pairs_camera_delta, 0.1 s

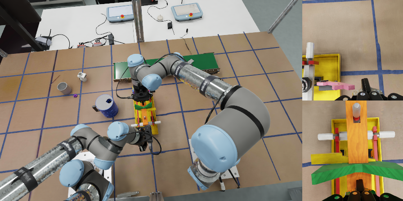R -50 17 944, 4 63 78, -99 11 -3, 0. L -21 227 862, 39 35 85, 11 90 -42, 0. Camera 1019, -2 -42 -91

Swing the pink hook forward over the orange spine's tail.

R: position x=+1 y=+3 z=+3 rotation rx=-0.1 ry=+0.1 rz=+0.0 grip=-1 | L: rotation rx=+0.0 ry=+0.0 rz=+0.1
